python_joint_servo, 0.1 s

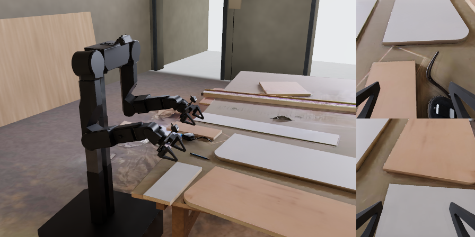R joints -5 6 -2 -101 -7 -1 51, 477 -249 106, 82 -2 -58, -4 -100 -3, 99. L joints -4 -10 -1 108 9 -7 -45, 424 208 103, 84 -15 -53, -20 -98 -4, 99. Camera 982 -1669 829, -32 88 -34, 94 34 0
right.servo_j([-0.096, 0.107, -0.042, -1.756, -0.127, -0.022, 0.896])
right.gripper.move(0.099)
left.servo_j([-0.069, -0.170, -0.019, 1.878, 0.164, -0.129, -0.780])
left.gripper.move(0.099)

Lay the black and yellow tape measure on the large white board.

right.servo_j([-0.227, 0.133, -0.049, -1.620, -0.139, -0.029, 1.070])
left.servo_j([-0.051, -0.235, -0.044, 1.908, 0.243, -0.207, -0.926])
left.gripper.move(0.094)
